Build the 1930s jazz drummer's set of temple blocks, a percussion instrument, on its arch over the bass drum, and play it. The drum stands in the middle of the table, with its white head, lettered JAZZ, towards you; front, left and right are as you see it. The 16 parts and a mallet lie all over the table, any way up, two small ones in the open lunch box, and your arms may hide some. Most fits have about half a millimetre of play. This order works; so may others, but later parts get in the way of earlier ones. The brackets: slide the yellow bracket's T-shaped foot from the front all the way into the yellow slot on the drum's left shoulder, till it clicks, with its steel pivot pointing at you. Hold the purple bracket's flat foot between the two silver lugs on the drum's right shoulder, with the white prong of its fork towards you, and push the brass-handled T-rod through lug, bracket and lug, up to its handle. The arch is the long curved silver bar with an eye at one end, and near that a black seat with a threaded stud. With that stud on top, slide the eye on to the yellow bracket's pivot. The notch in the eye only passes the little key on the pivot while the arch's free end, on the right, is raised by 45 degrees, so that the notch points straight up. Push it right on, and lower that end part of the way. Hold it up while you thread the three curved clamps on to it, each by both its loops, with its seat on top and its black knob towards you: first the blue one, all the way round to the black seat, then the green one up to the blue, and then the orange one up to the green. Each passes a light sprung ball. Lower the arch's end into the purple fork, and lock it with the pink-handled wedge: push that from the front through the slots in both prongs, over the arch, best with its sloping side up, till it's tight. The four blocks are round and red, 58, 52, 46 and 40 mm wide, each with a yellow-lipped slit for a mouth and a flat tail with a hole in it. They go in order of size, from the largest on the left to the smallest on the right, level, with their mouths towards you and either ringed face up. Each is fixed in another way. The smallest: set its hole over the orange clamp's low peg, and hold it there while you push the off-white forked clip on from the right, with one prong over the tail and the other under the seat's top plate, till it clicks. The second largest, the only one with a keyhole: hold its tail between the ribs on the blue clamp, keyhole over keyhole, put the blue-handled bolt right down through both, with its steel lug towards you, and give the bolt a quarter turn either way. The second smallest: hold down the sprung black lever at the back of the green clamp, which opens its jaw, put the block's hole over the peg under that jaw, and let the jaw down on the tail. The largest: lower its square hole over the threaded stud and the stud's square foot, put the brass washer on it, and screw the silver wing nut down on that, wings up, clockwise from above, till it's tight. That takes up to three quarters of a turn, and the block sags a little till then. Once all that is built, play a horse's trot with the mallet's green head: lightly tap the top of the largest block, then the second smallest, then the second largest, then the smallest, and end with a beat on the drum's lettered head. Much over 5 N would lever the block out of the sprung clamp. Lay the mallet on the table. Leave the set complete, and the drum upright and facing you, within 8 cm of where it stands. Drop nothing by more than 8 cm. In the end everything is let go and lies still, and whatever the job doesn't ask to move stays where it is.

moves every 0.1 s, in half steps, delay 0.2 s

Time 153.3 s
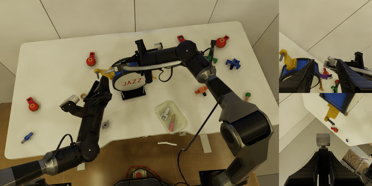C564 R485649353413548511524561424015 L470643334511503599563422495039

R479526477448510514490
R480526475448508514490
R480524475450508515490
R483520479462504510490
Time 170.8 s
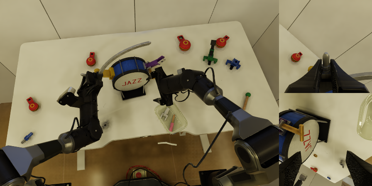C564 R514683346454585527536545418080 L453658349486507599567427515014

R532506513540478468500 L499506502
R528502512540476468500 L499506502
R522498510540474470500 L499506502
R518494509539474472500 L499506502
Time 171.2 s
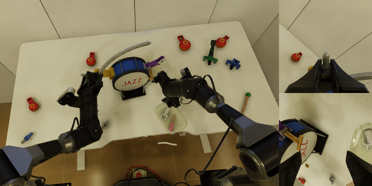C564 R521685347466586539552552432080 L453658349486507599567427515014

R512490510539472474500 L498506501
R508488509540470476500 L498506501
R501486504540468478500 L499504502
R496484501537466479500
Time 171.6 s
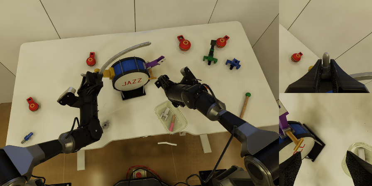C564 R525685347472582550569553451080 L453659349486508599568428515014

R487482496537462481500
R481482493537460481500
R477482487535458481500
R474482482534458483500
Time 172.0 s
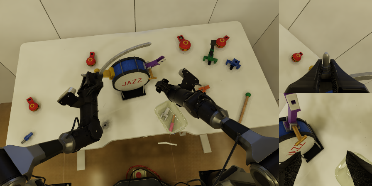C564 R525683346471575559582552474080 L453659349486508599568428515014

R473482480534456483500
R471482479534456483500
R471482477536456483500
R470482475536458483500
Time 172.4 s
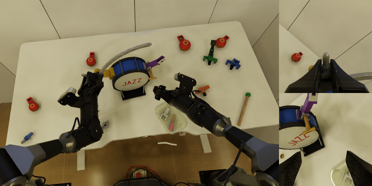C564 R523682343465569564589545500080 L454659349486507599568428515014

R470482473536458483500
R471482471538460484500
R471482471538460484500
R471482471539462486500
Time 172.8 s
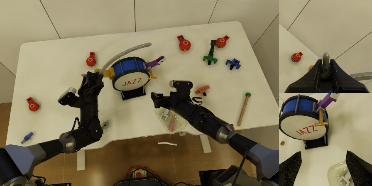C564 R520680338457562566590534527080 L454659349486507599568428515014

R451488490537462488500
R429494507535460485500
R416502524529464487500
R418506532524468490500
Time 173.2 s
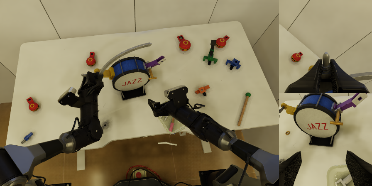C564 R515679335448554566585520549080 L454659349486507599568428515014

R426502533519474493500
R436500527516478496500
R444500521514480496500
R451498517513484498500
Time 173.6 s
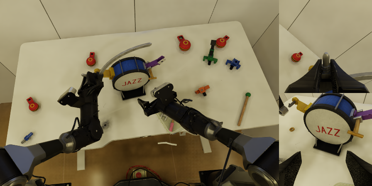C564 R505682340443552563578511562080 L454659349486507599568428515014

R457496513511486499500
R461496512511488499500
R466496511508488500500
R466496509508488500500
